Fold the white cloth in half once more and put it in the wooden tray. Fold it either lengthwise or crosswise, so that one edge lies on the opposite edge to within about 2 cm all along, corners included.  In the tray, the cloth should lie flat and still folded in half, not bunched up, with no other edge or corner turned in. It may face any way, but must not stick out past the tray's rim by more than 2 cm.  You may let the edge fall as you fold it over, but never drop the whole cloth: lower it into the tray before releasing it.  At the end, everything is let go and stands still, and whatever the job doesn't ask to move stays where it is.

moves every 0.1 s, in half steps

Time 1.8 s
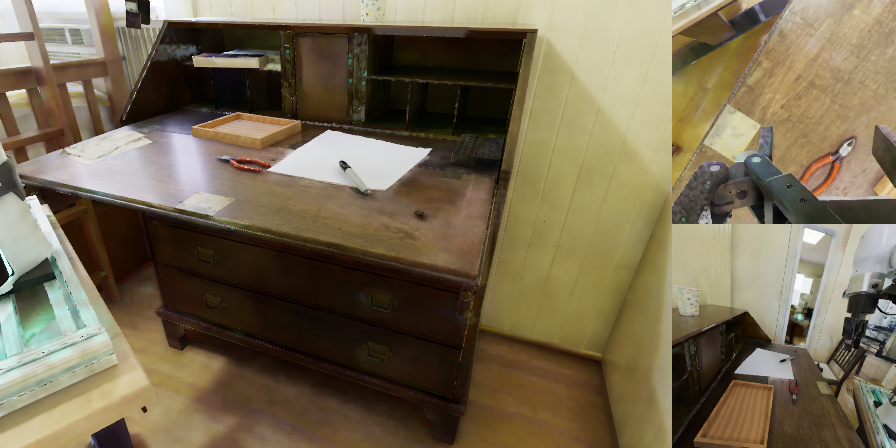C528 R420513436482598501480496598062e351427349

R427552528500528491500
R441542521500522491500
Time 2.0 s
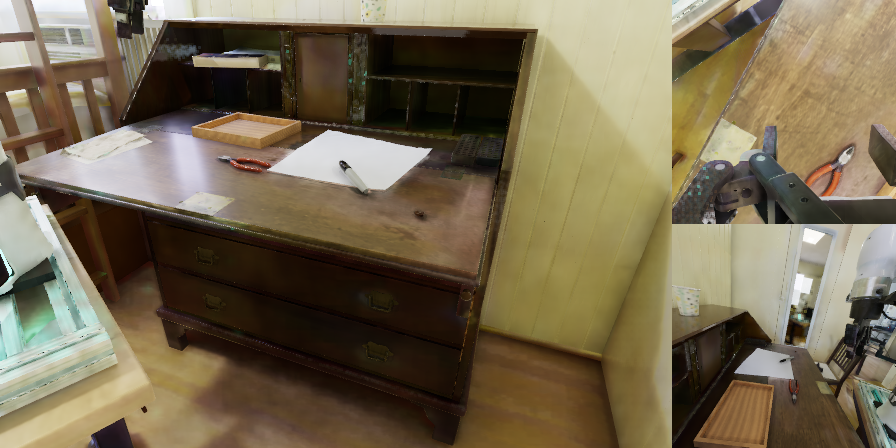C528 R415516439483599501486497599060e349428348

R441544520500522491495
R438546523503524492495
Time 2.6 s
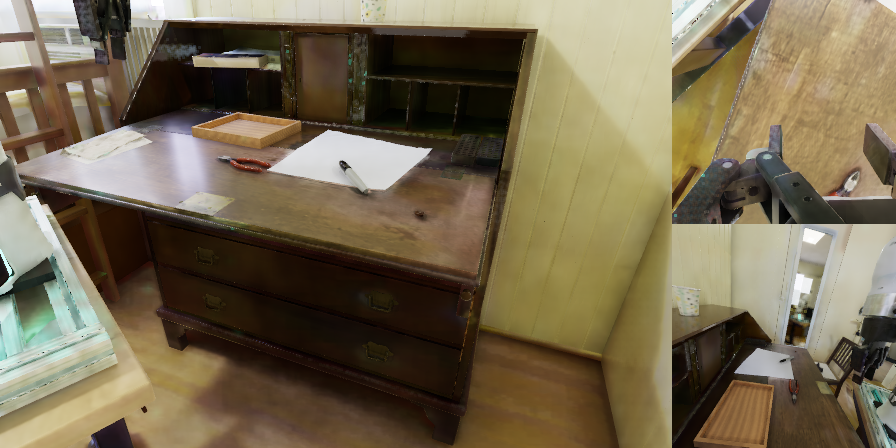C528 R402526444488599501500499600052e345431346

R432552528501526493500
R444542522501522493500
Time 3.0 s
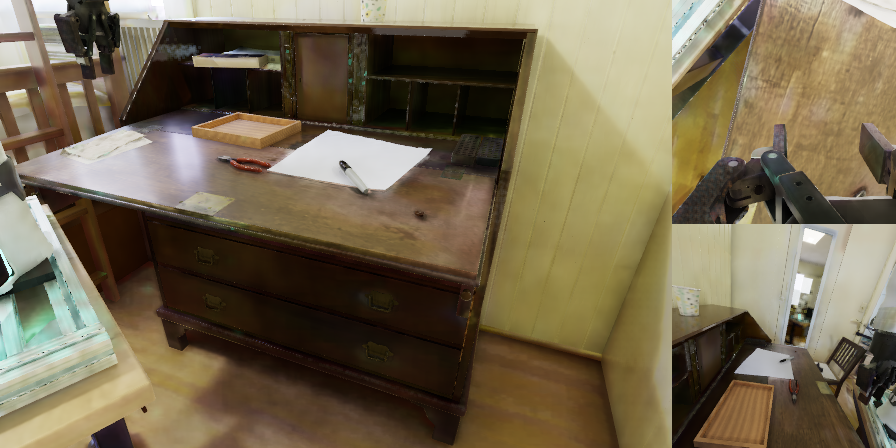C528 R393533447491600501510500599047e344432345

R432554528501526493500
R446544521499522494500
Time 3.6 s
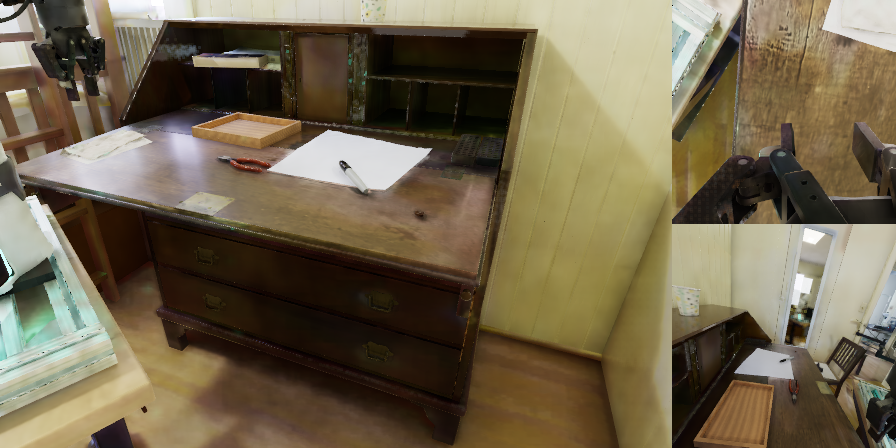C528 R380544452498600501526499597040e342432348

R436546528499520498495
R432548535499522498495e498486547
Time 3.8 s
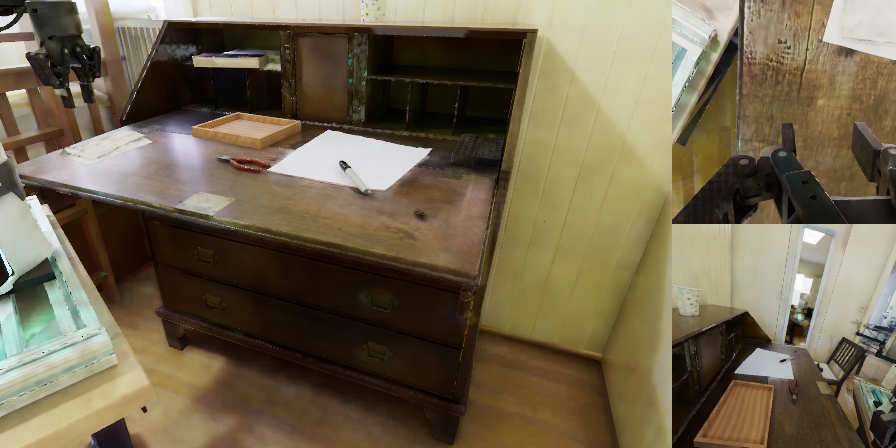C528 R376547453499600501530499595037e342431350

R422554540499526498500e497486559
R439542534497522499500
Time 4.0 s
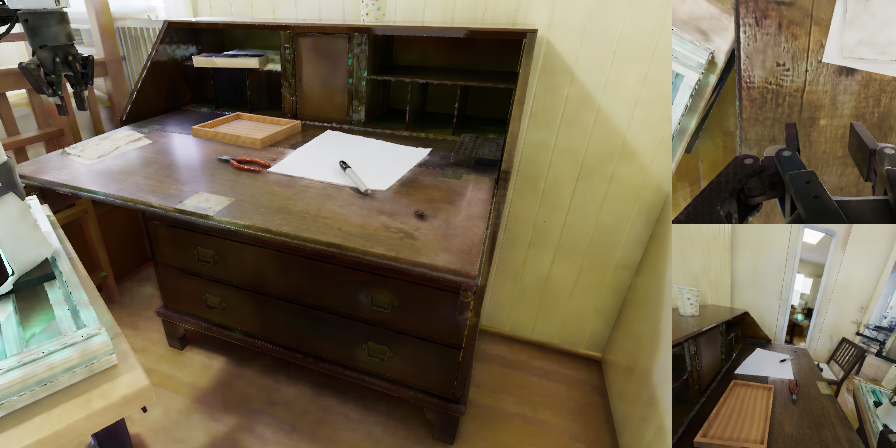C528 R371551455501600500535499594035e342431352

R441546535498516501500
R445550538500512504500
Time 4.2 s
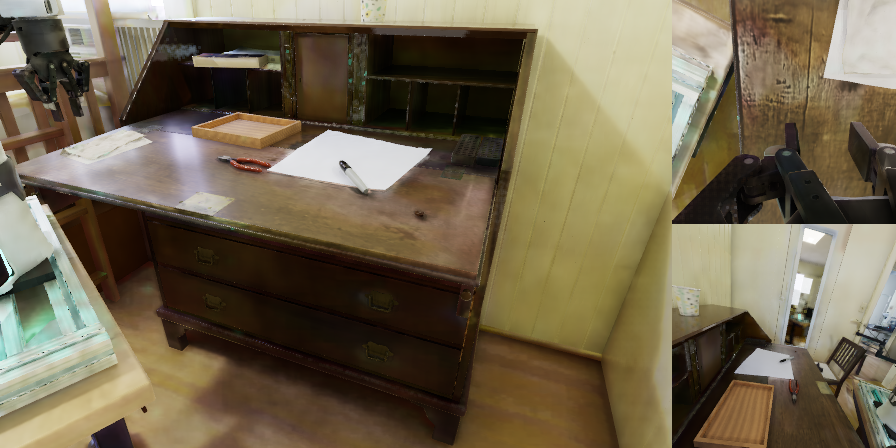C528 R368554456502600500537499593035e341430356

R442554537500510504500
R452542530499508507500
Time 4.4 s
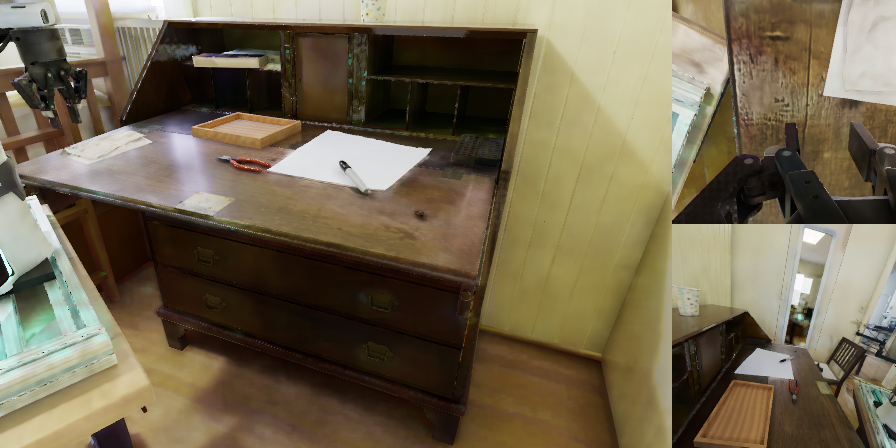C528 R365558458503600500538499592035e342429360

R458536527499508507500
R462532527501506506500e508490554
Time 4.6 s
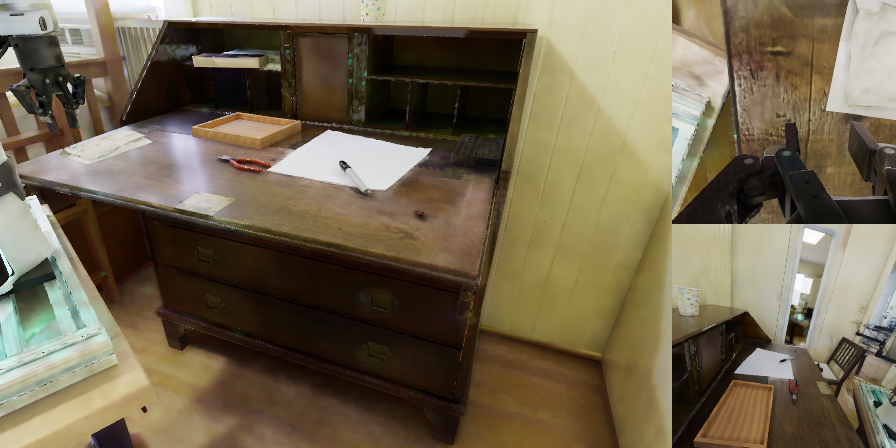C528 R362561459502600499539500592035e342428363

R466530525501506506500
R468528522501504506500
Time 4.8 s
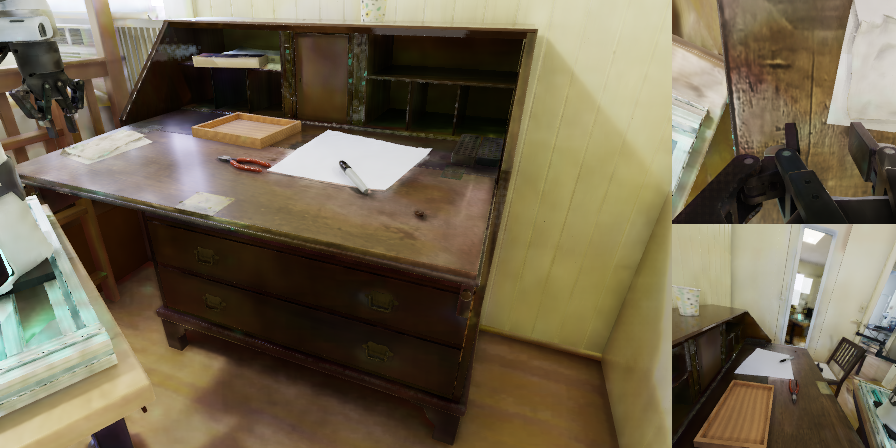C528 R360563460502600499539500592035e343428366

R472522520502504504500
R474518519502504504500
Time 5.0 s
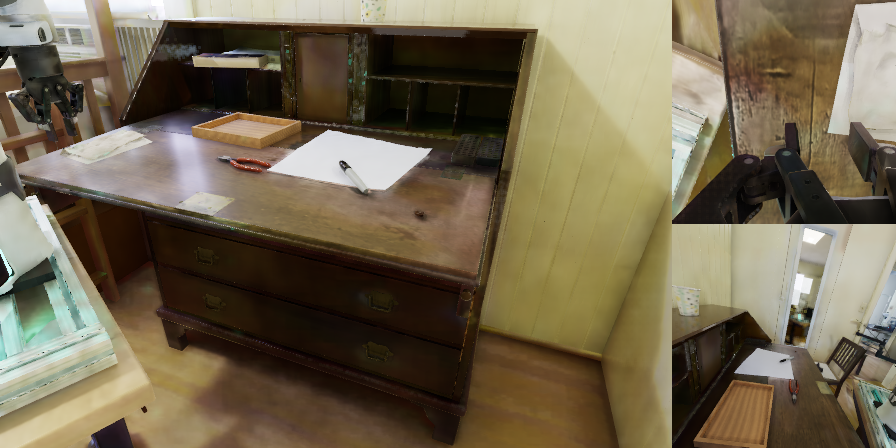C528 R359565460502600499539500592035e343427369

R476516518502504504500
R477516518502506504500
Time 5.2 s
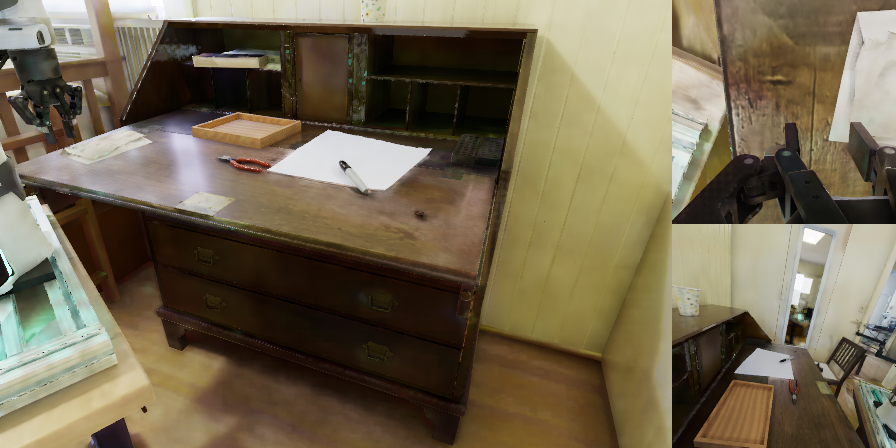C528 R358566461502600499539500592035e343427370

R477514518503506505500
R481512516503506505500
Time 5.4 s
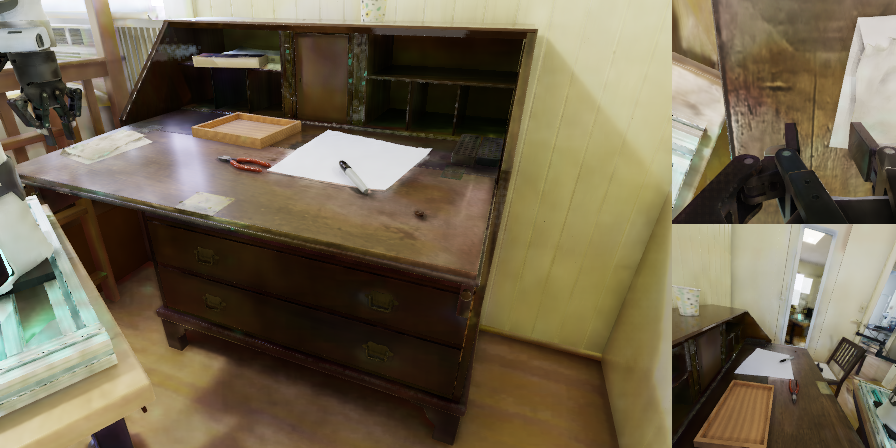C528 R357567461502600500539500592035e343427371

R485506514501504506500
R486502513500504504500
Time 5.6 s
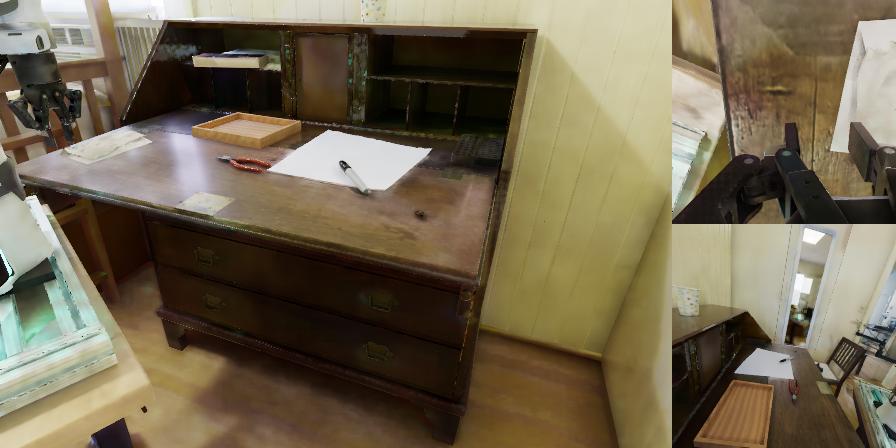C528 R357568461502600499540500592035e343427372

R489500514e498502510
R491500513
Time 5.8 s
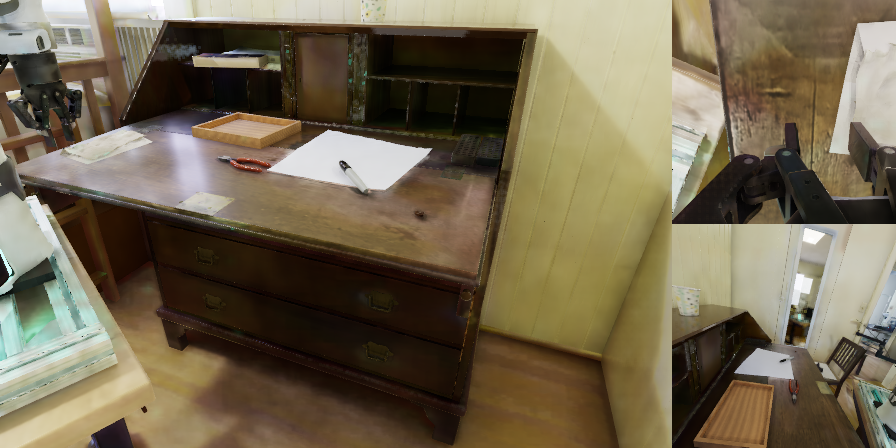C528 R357568462501600499540500592035e343427373

R490500511
R491500509
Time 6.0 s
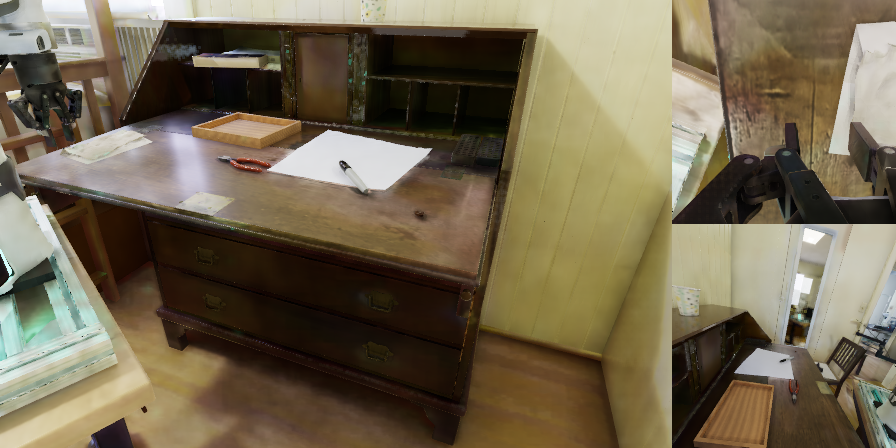C528 R357568462501600499540500592035e343427373

R491500509
R491500509
R491500509
R491498509
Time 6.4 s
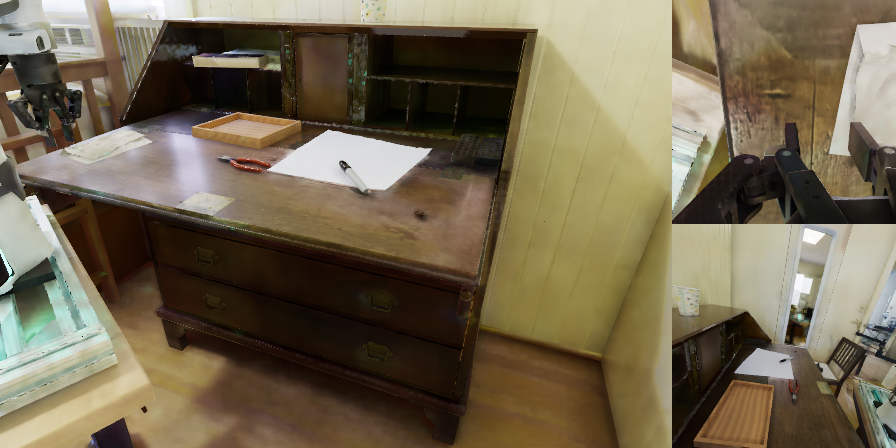C528 R356568462501600499540500592035e343427373

R492498511
R494498510
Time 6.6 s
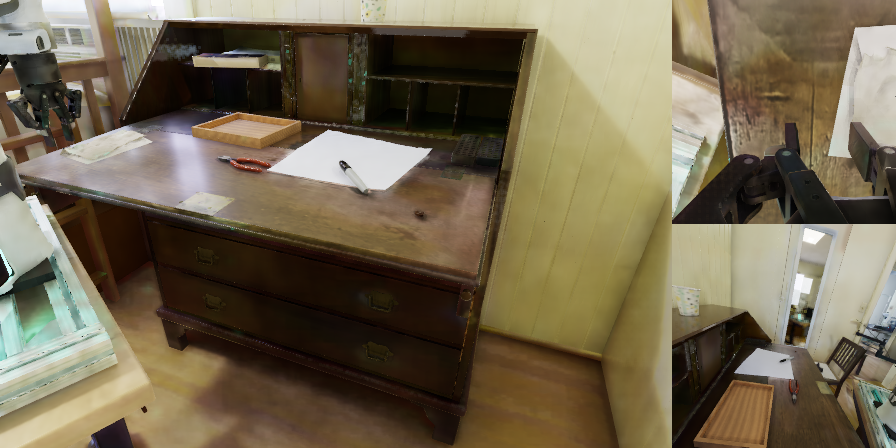C528 R356568462501600500540500592035e343427373

R495500507
R495500504
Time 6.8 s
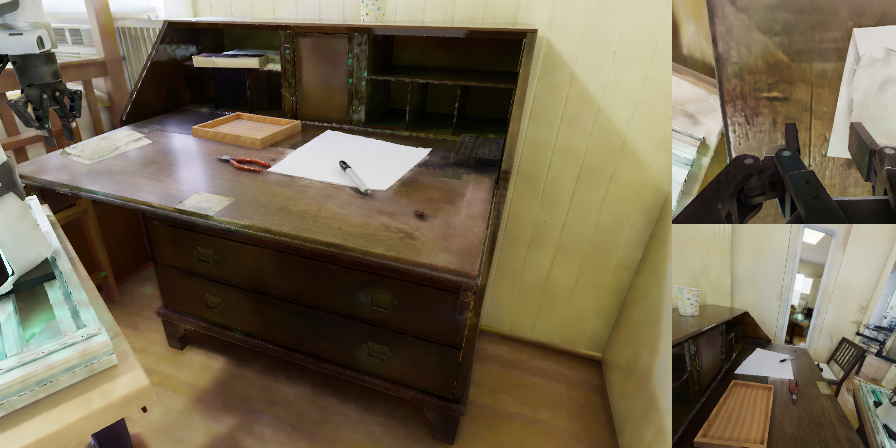C528 R356568463501600500540500591035e343427373

R495500504
R495500504
R495500504
R495500504
R495500504
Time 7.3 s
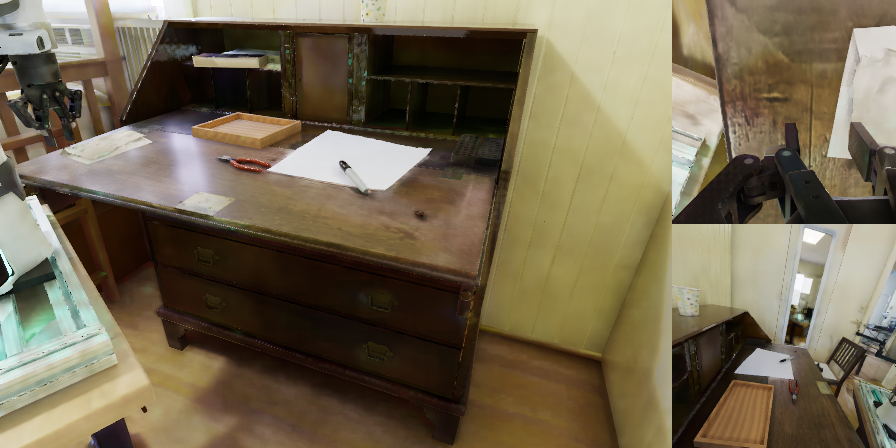C528 R356568463501600500541500591035e343427373

R495500504
R497498504
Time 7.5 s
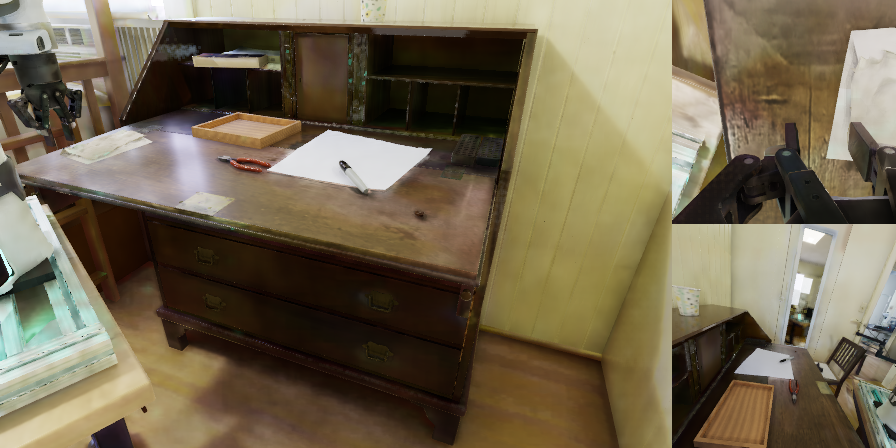C528 R356568463500600500541500591035e343427374

R498498501
hold
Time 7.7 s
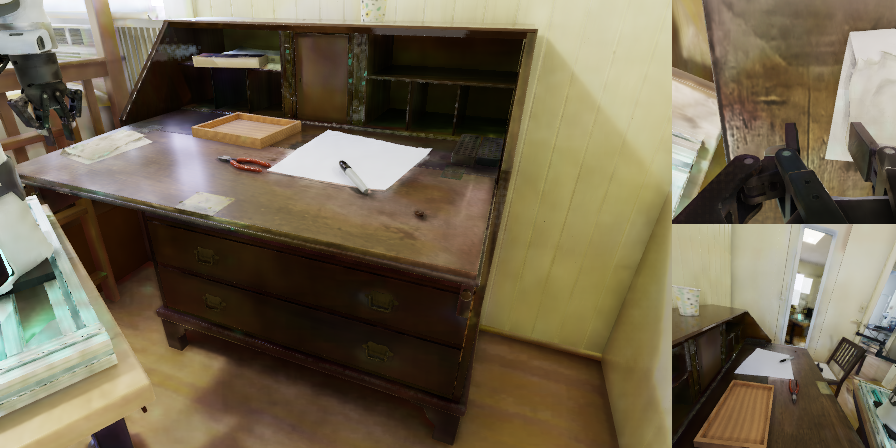C528 R356568463500600500541500591035e343427374

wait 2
R498504501
R500510504
R499512507
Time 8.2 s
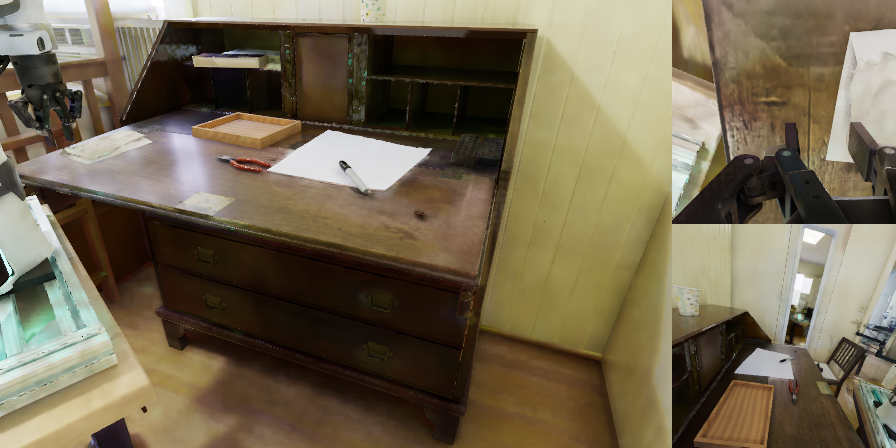C528 R356569463500600500541500591035e342428374

R500514509500502500500
R501516511
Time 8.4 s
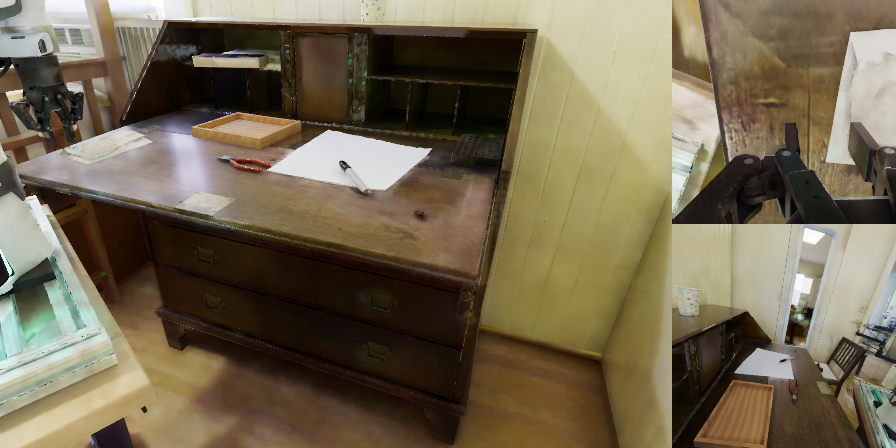C528 R356570464501600499542501591035e342428376

R499514512
R500516513503502501500
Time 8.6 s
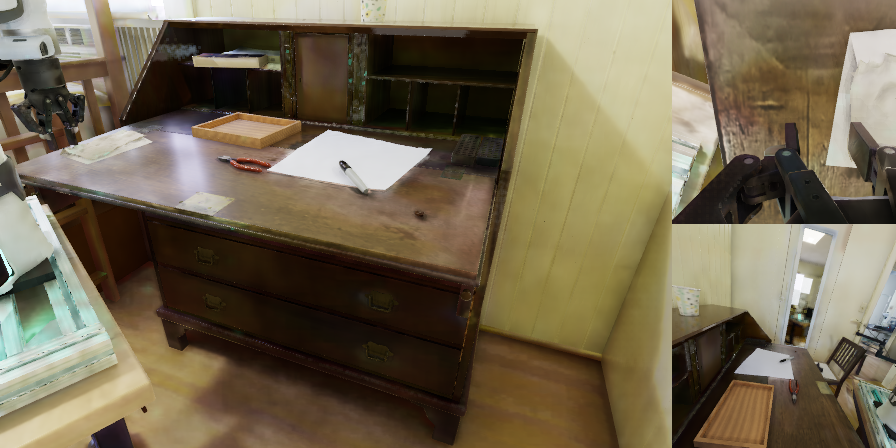C528 R356571464501600498542501591035e341428377

R501516515
R501514515
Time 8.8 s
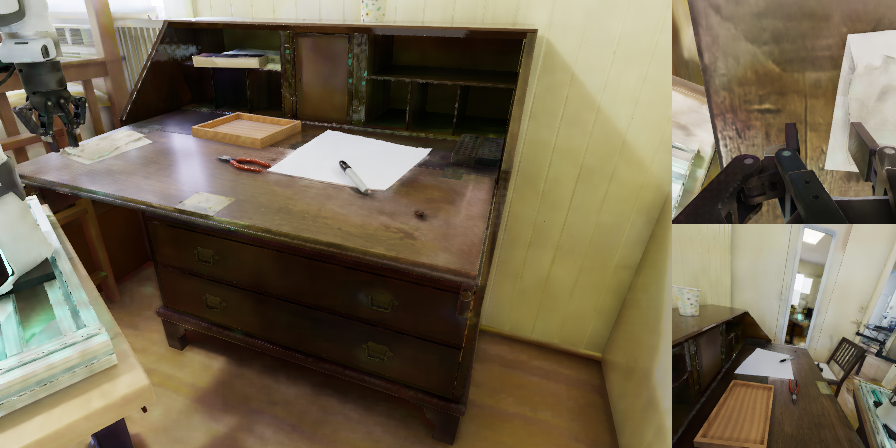C528 R356572465501600498543501590035e341429379

R501514515
R499514516504500503500
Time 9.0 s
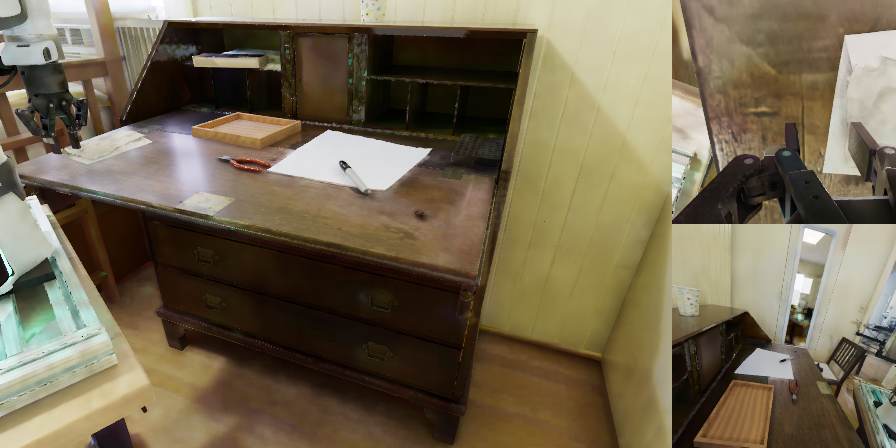C528 R356573465501600498544501590035e341429381

R498512514
R501512515
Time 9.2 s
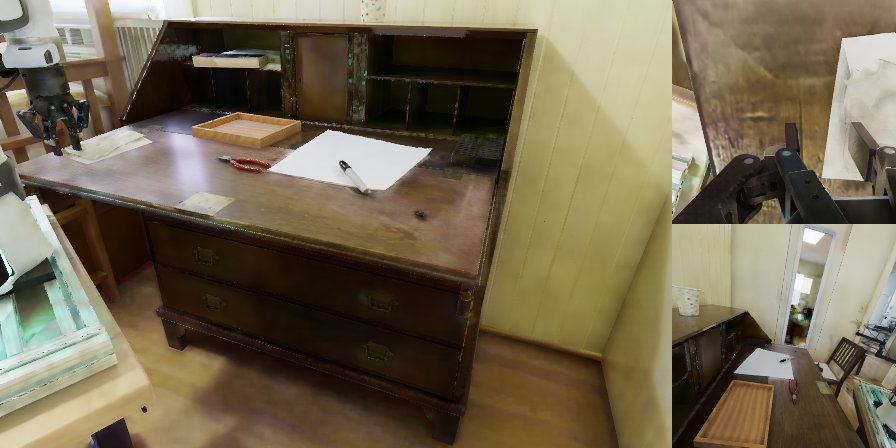C528 R356574466500600498545501589035e341430382

R501512515503500501500
R501512515
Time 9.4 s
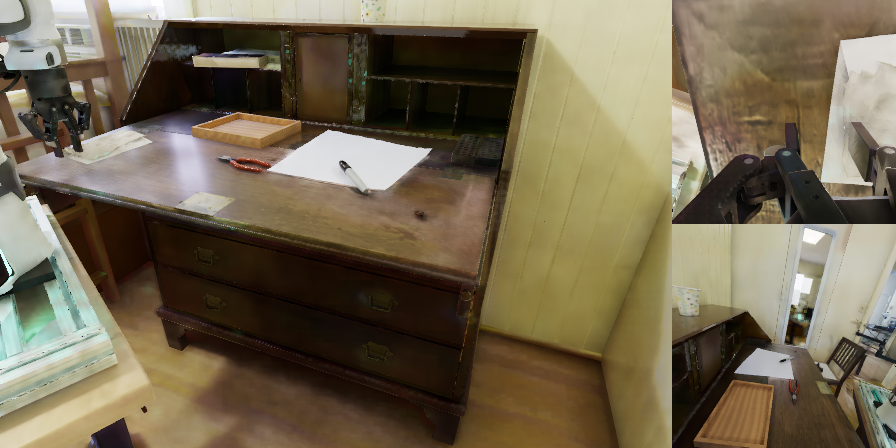C528 R356575466500600498546502589035e340430384

R502512513
R503514512
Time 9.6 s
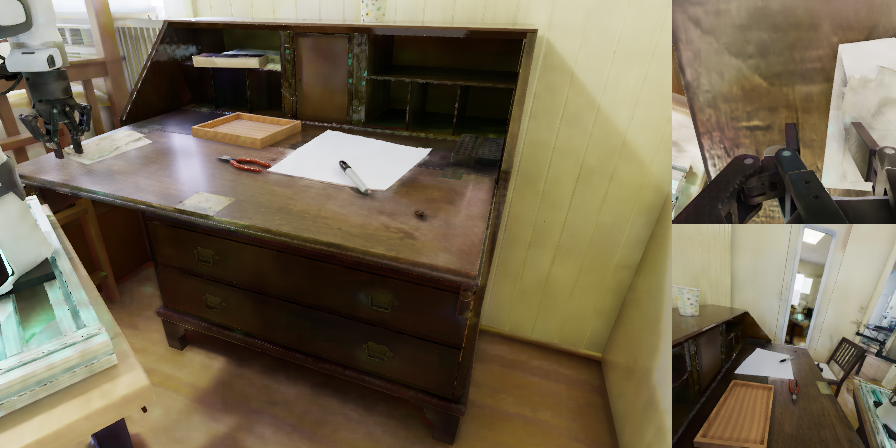C528 R356576467499600498546502589035e340430385

R504514509505496497500
R504514509505496497500
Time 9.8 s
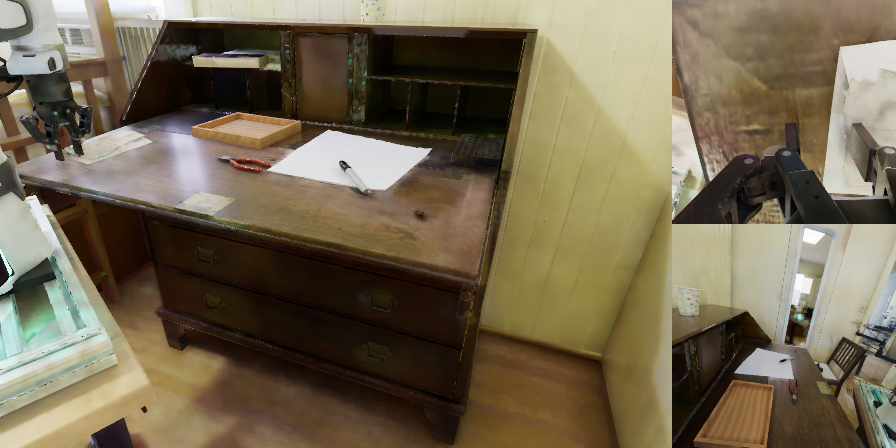C528 R355578467499600498546502589035e340431386

R506514508505496497500
R506514508504496498500
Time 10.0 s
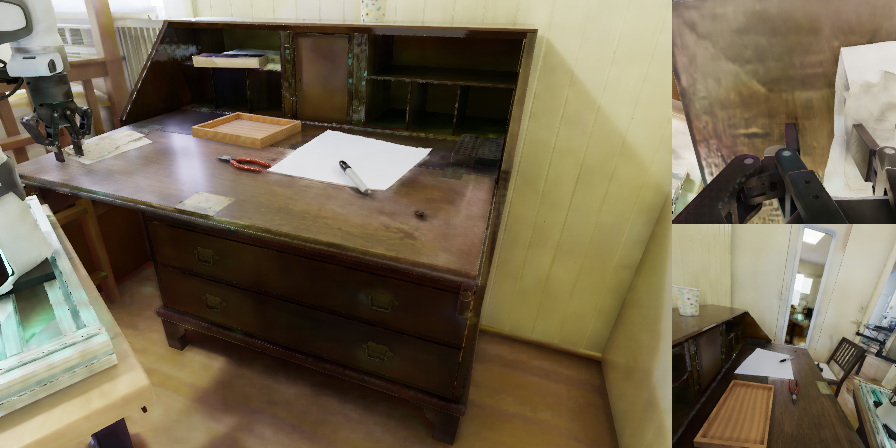C528 R355578467499600499547502589035e340431386

R500500500500500500500
R500500500
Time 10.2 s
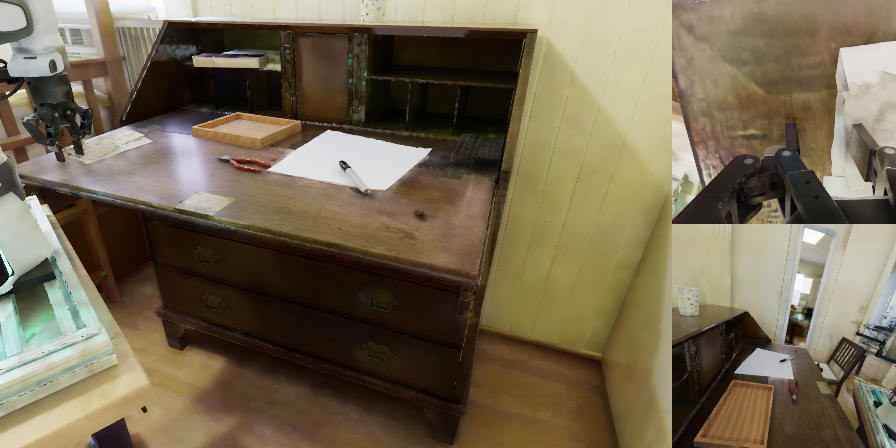C528 R355578467499600499547502588035e340431387

R501498497
R501496497
R500494496
R500492496
R500494496
R500494496500500500465
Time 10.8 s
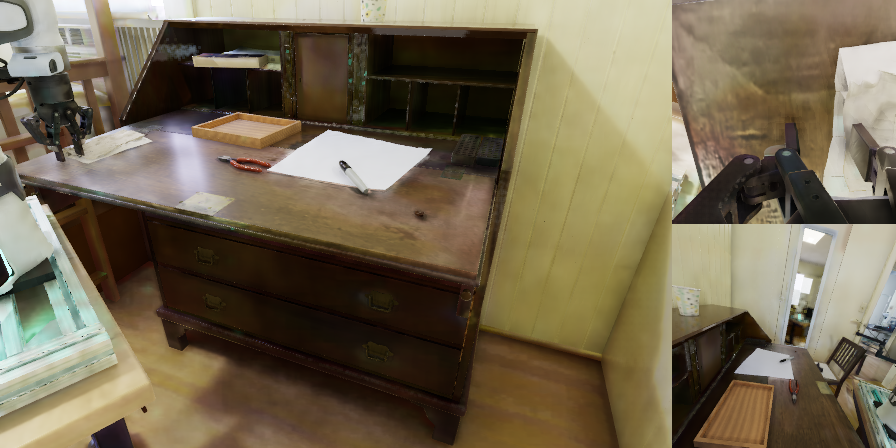C528 R355578467498600499547502588034e340431387

R502494495500500500465
R501494493500500500468
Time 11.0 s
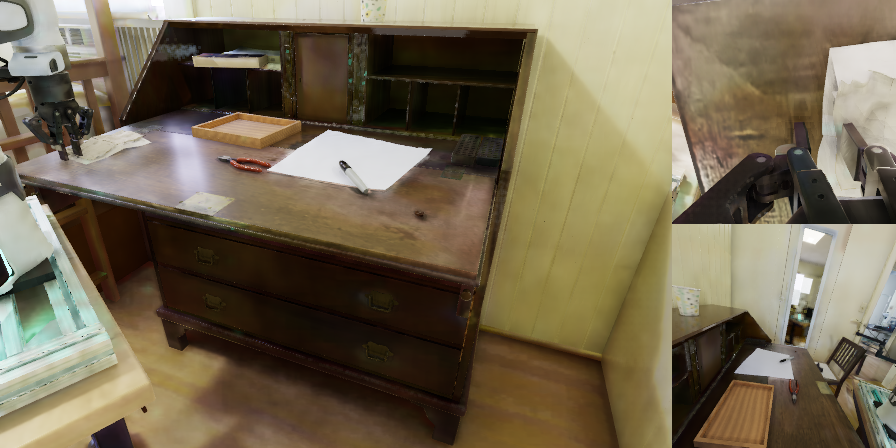C528 R355578468498600499547501588019e340431387

R500496491499498498477
R499496489499498498486
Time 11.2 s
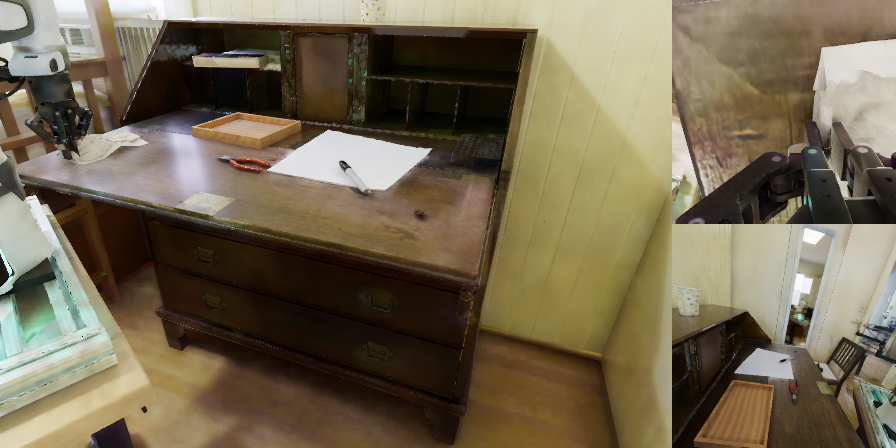C528 R356578468498600499547501588009e340431387

R499496489499498498491
R499496489499498498491
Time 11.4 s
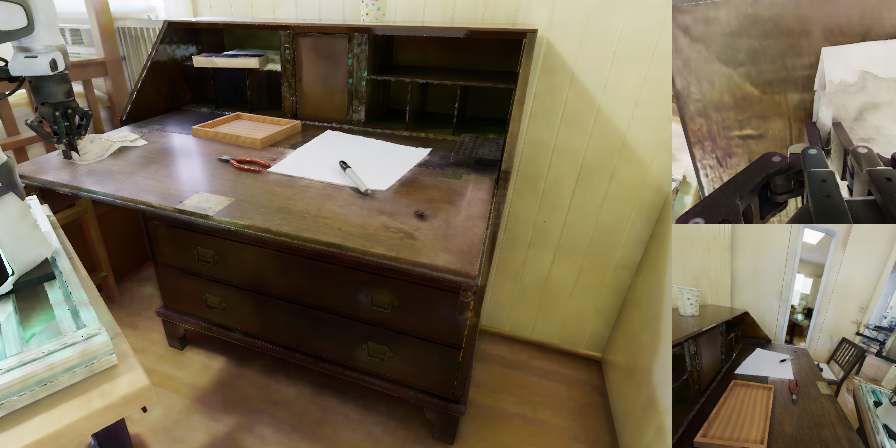C528 R356578468498600499547501588009e340431387

R499496489499498498491
R499496489
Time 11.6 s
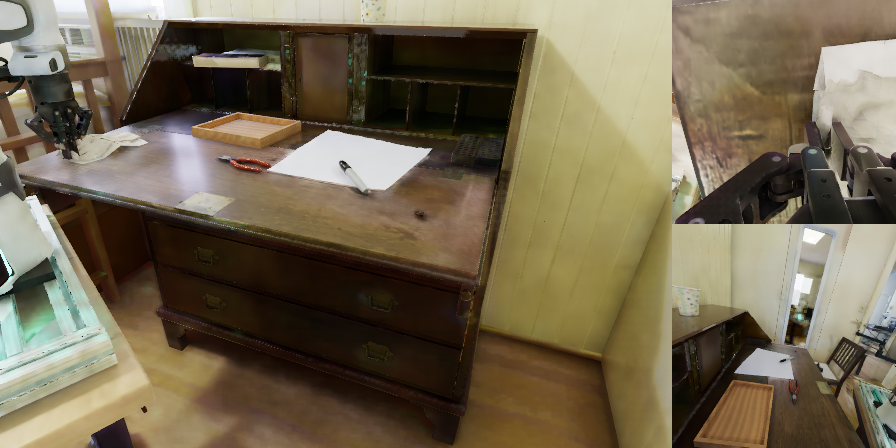C528 R355577468498600500547501588009e340431386

R499498489
R502500490
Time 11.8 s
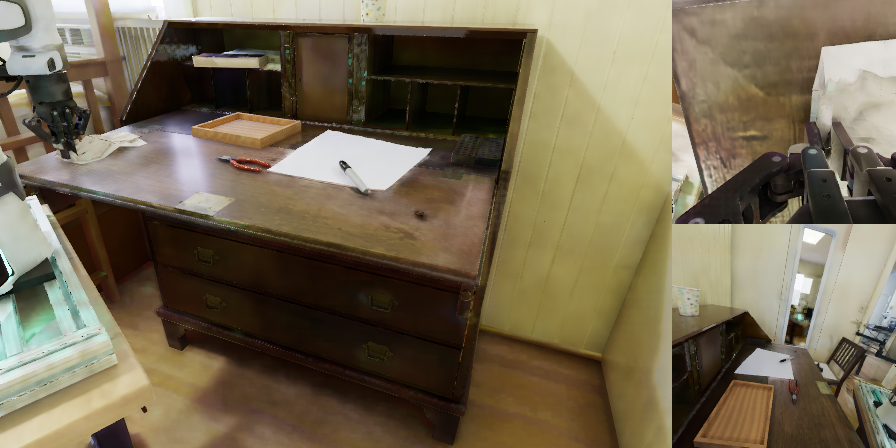C528 R355577467498600499546501589009e340431386

R505500493
R507500497
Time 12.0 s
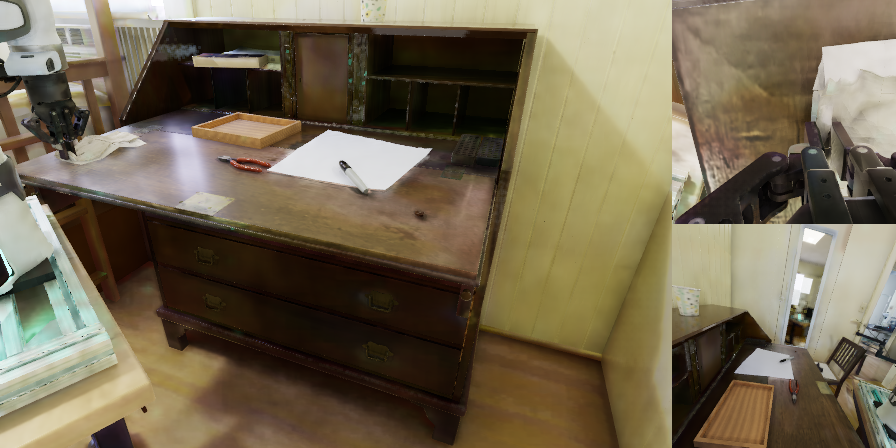C528 R354577467499600499546501589009e340431385

R507498497
R507498497
R507498497
R507498497
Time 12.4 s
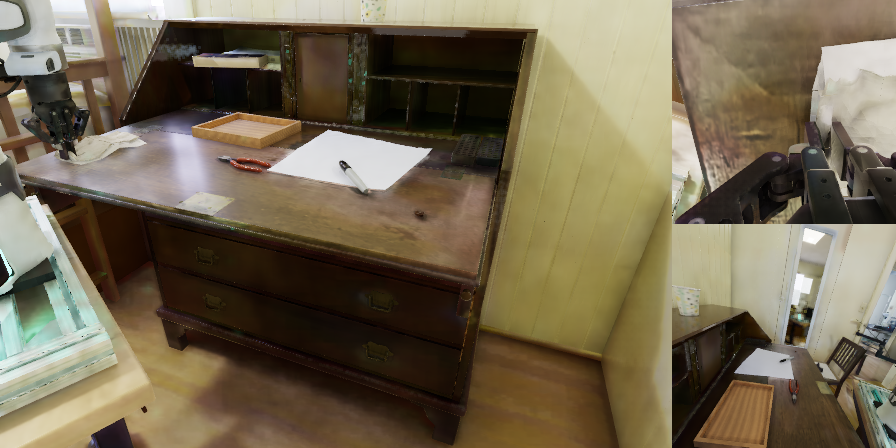C528 R355577467499600499546501589009e340430385

R505500497
R505500497
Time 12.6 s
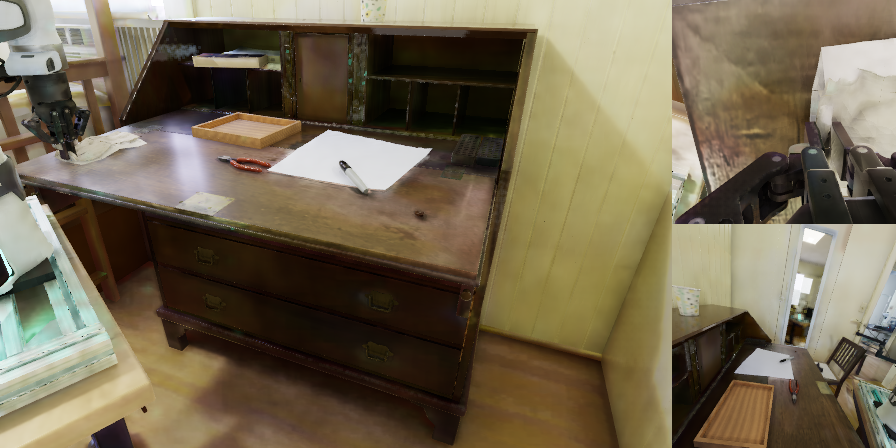C528 R355577467499600499546501589009e340430385

R504500498
R504500500
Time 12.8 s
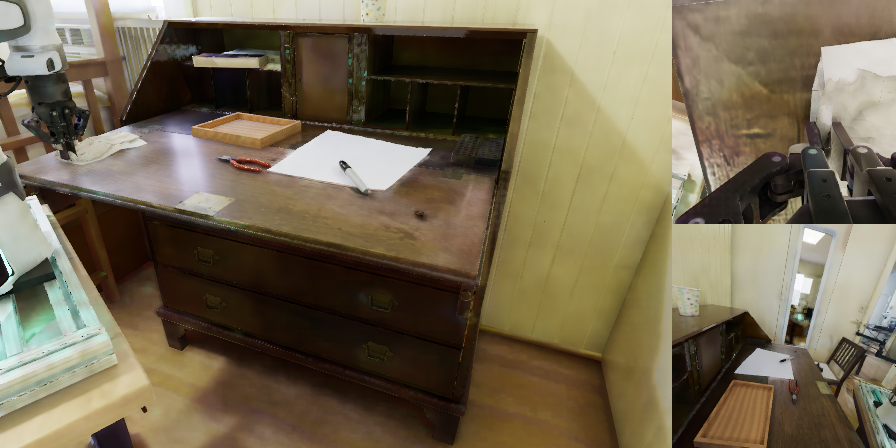C528 R355577467499600499546501589009e340430385

R504500500
R504500500
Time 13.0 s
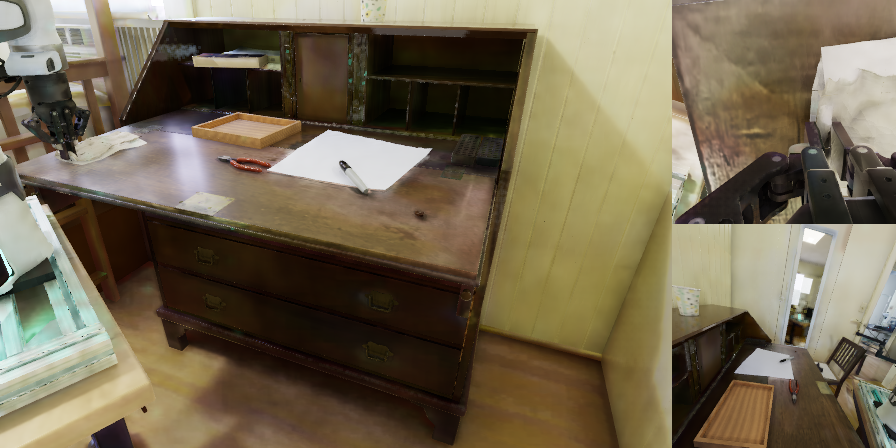C528 R355577467499600499546501589009e340430385

R504500500
R504500500
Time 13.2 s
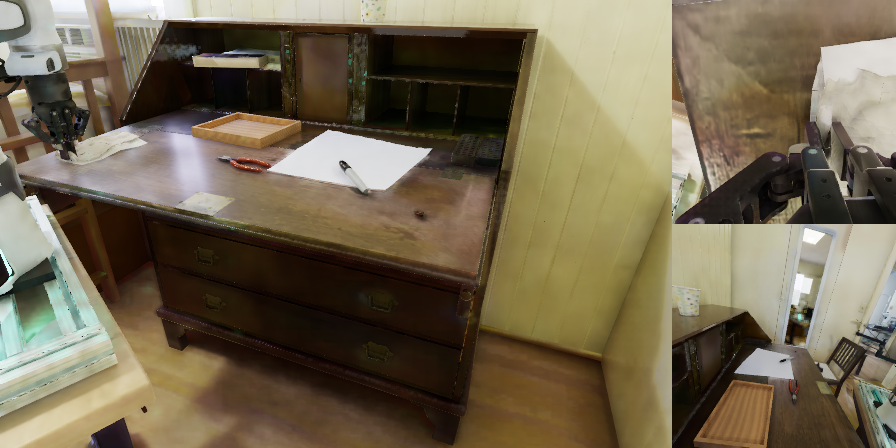C528 R355577467499600499546501589009e340430385

R504500500
hold
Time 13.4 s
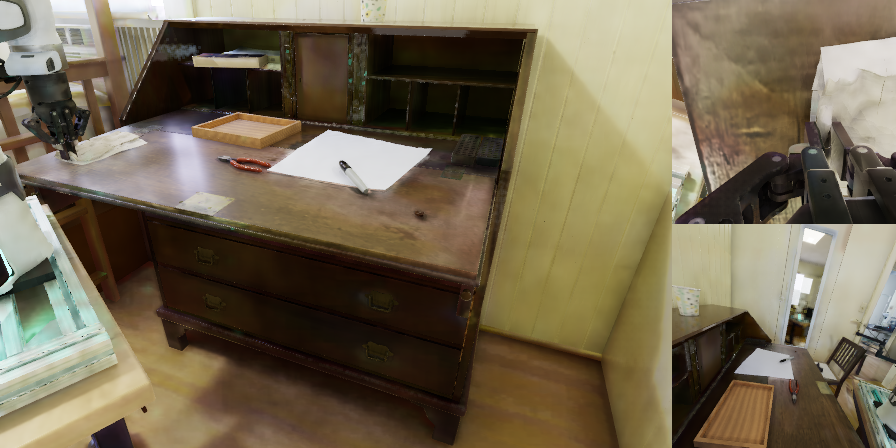C528 R355577467499600499546501589009e340430385

hold
hold
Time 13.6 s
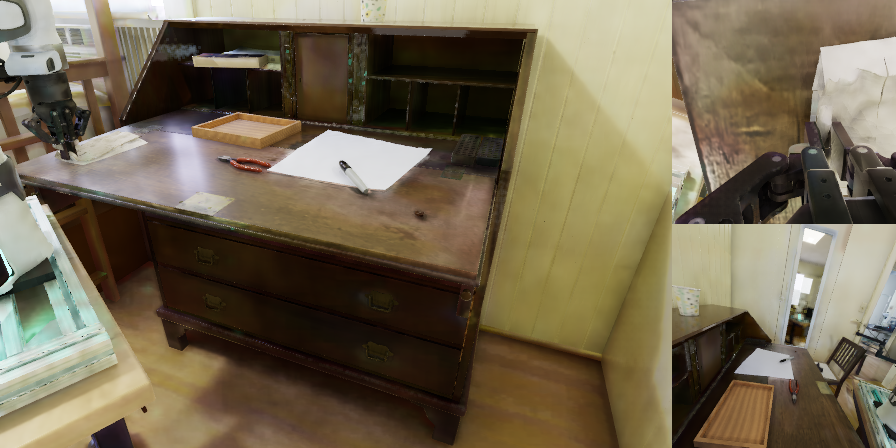C528 R355577467499600499546501589009e340430385

hold
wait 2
R502486504503500501492
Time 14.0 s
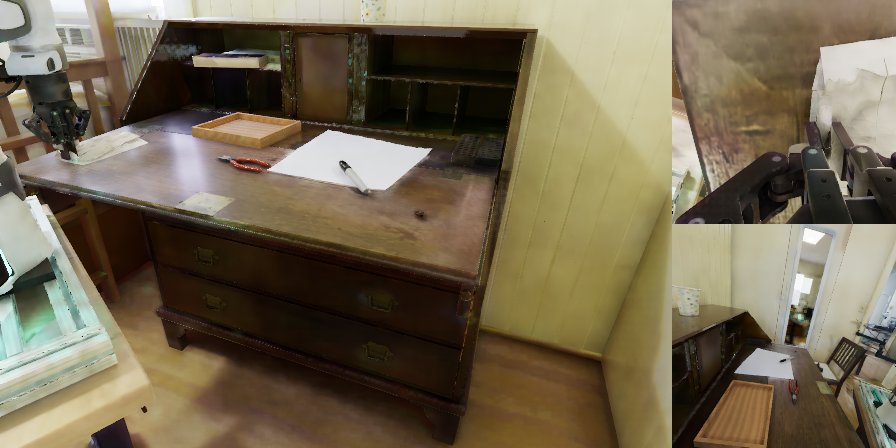C528 R356577467500600499546501589009e340430385

R503474507506500499492
R504450513513500496492
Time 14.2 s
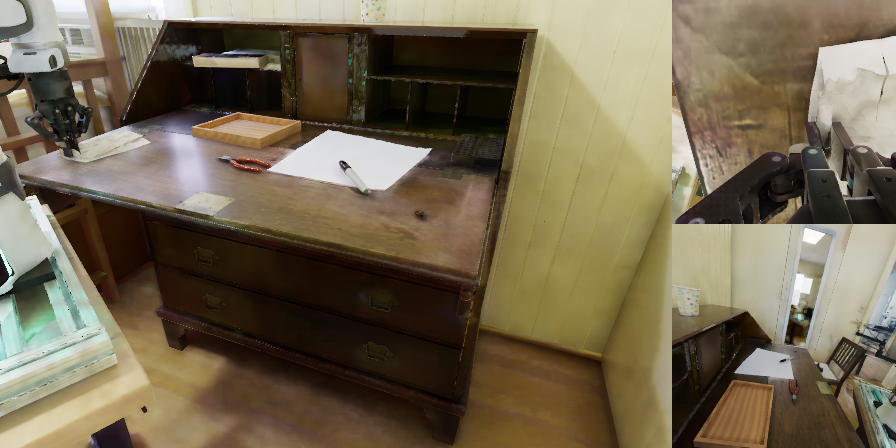C528 R357575468500600500547500589009e341430384

R501432515518498491492
R501408521527496487492
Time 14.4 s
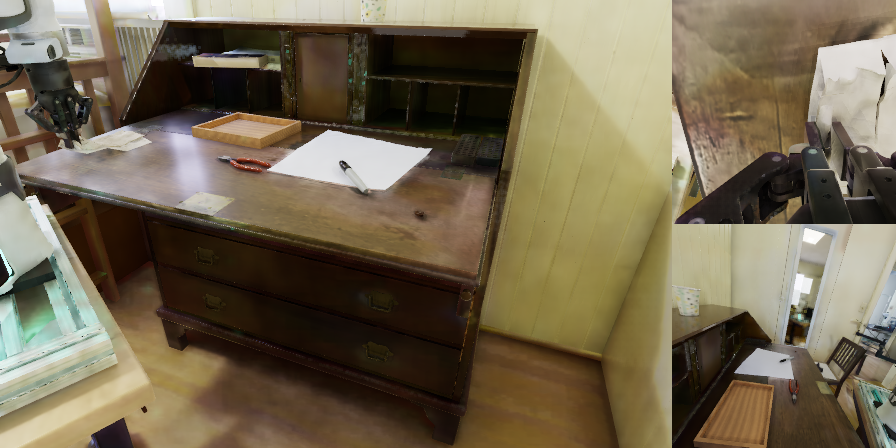C528 R357570469501600504546496588009e342428380

R503392525534496484492
R511378532539496479492
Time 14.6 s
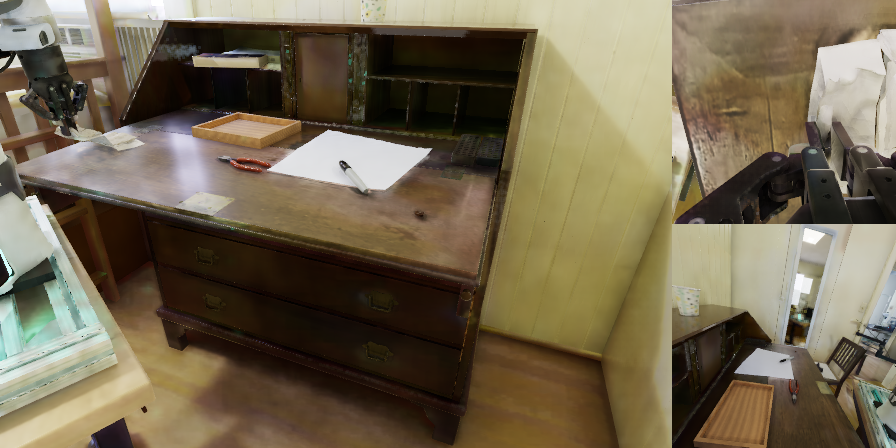C528 R357563471502599510546490588009e343427373

R520368537542496476492
R531364543542496473492
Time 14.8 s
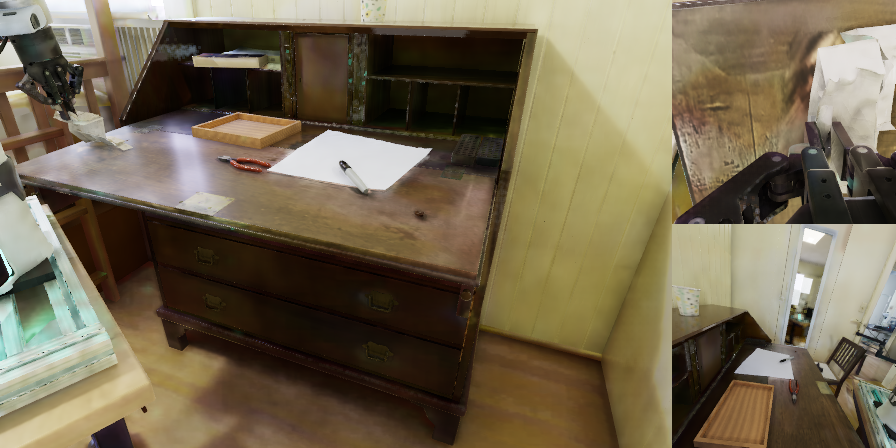C528 R358555474505598519544481588009e341429364

R538362542540496472492
R549366541533498477492e445568389
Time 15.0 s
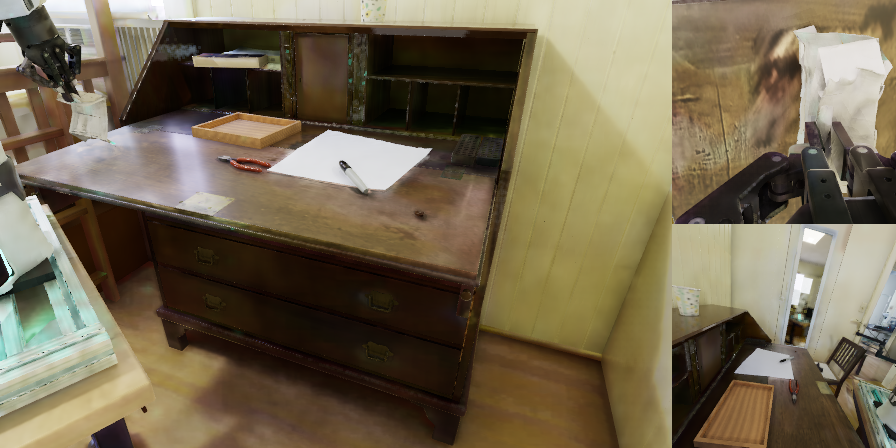C528 R361546478510596527543471586009e339432356

R557370539528498480492
R570380540520498486492
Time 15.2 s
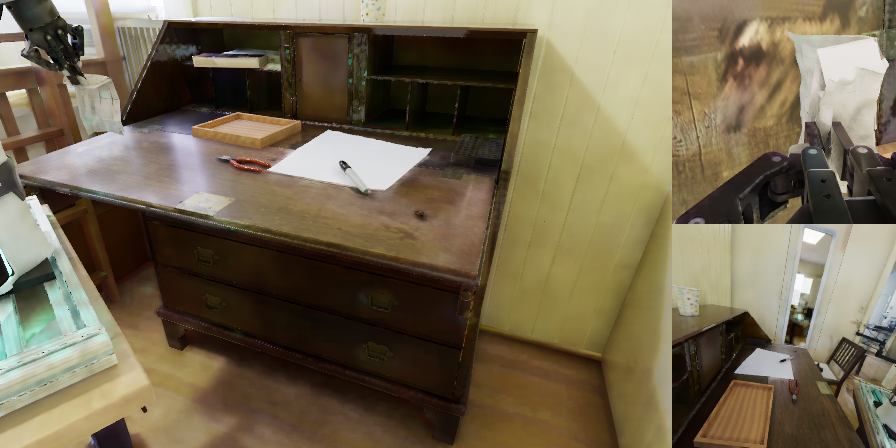C528 R365538481514593533542464583009e336435351

R579390540515496489492
R580410537510496493492
